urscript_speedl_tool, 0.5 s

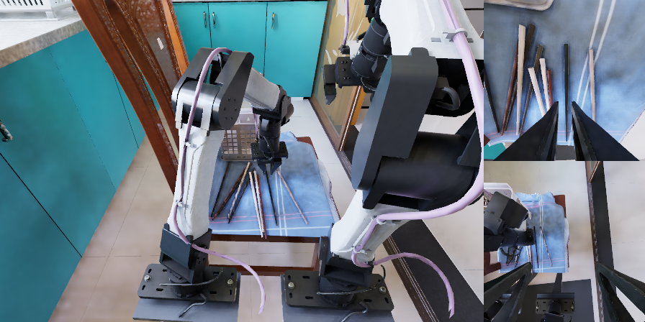R 227 233 504, 4 87 49, 100 -1 -6, 90. L 60 499 583, 0 100 7, 100 0 4, 17. Camera 556, -3 62 79, 100 4 0

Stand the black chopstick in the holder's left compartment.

speedl(in_tool([0.000, 0.000, 0.000, 0.00, 0.00, 0.00]), a=5) # right
rq_move(0) # right
speedl(in_tool([0.001, -0.001, -0.001, -0.01, 0.01, 0.01]), a=5) # left
rq_move(207) # left
